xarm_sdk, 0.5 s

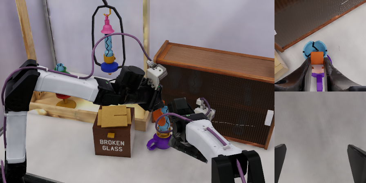R 233 -239 137, 66 -19 -73, -29 -96 -2, 86. L 356 -93 221, 77 -53 -35, -58 -81 -4, 15. Camera -545 -301 884, 79 26 -55, 31 -95 0
right.set_servo_cartesian([233.1, -239.1, 136.7, -178.7, -43.0, -17.8])
right.set_gripper_position(850)
left.set_servo_cartesian([356.0, -92.7, 221.3, -173.8, -69.1, -41.2])
left.set_gripper_position(151)

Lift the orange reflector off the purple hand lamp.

right.set_servo_cartesian([233.1, -239.1, 136.8, -178.7, -43.0, -17.8])
left.set_servo_cartesian([276.7, -84.0, 242.8, -158.5, -56.1, -71.5])
left.set_gripper_position(0)
